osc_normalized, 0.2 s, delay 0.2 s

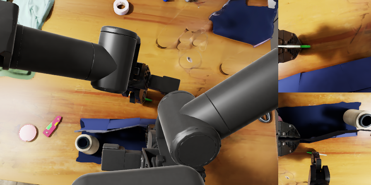R 227 -42 149, 37 11 -92, 93 -8 36, 9. L 350 -21 15, -5 -17 -98, -96 26 0, 6. Camera 149 0 845, 25 -2 -97, 0 -100 2

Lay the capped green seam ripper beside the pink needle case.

[0.000, 0.000, 0.000, 0.000, 0.000, 0.000, 1.00, 0.033, 0.139, 0.097, -0.009, -0.005, 0.028, 1.00]
